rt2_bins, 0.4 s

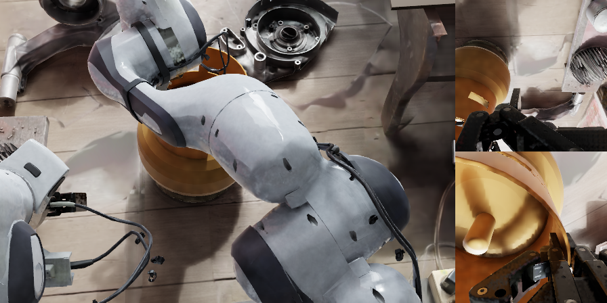R 674 101 206, 24 2 -97, 48 87 14, 10. L 350 278 307, 46 0 -89, 2 100 1, 87. Camera -117 42 1144, 54 -6 -84, -10 -99 0

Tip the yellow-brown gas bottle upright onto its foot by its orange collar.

0 135 140 120 117 133 128 254 128 128 128 128 128 128 0
